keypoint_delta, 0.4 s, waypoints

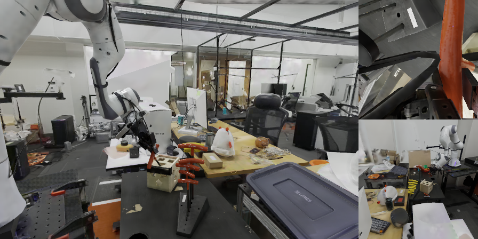R -123 330 806, 56 81 -20, -57 54 62, 21. Camera 562, 0 20 98, 100 0 0

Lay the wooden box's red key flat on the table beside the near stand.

R506444514476510489498489460
